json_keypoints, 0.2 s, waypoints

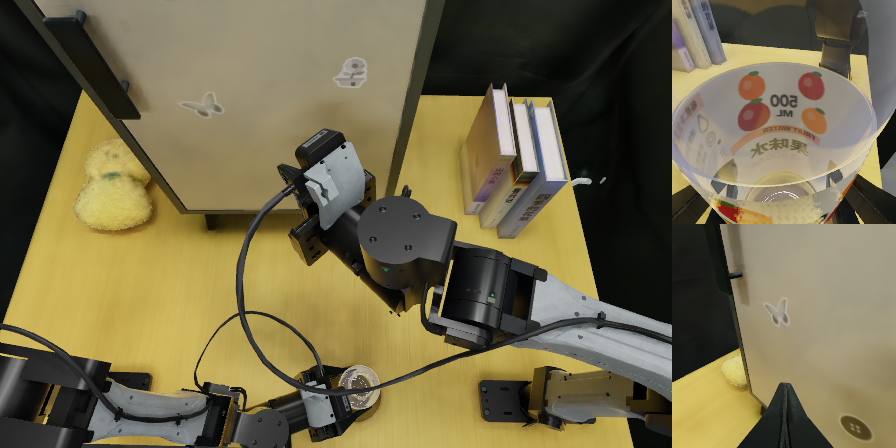R 213 18 441, 71 69 -15, 69 -72 0, 0. L 10 -73 103, 34 -90 -28, -94 -35 -2, 59. Camera -29 -41 855, 41 1 -91, 2 -100 0
{"right": {"points": [127.5, -64.0, 458.6, 206.0, 25.6, 441.1, 219.9, 11.2, 441.1]}, "left": {"points": [-30.9, 34.8, 137.4, -27.5, -86.6, 102.4, 46.8, -59.1, 104.1]}}

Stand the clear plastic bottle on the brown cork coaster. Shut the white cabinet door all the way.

{"right": {"points": [128.5, -63.0, 457.2, 207.0, 26.5, 439.1, 220.9, 12.1, 439.3]}, "left": {"points": [-29.9, 38.0, 123.7, -25.1, -82.8, 89.6, 45.1, -57.1, 90.4]}}
